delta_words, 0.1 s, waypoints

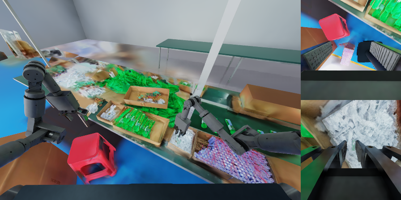R 214 727 424, 0 100 0, 59 0 -81, 21. L -419 479 373, 2 100 2, 100 -2 -2, 81. Base. Camera 774, 0 66 75, 100 1 0

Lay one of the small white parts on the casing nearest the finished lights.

R near 2 tipaway 0 close 12 L left 1 tipaway 0 B500500499
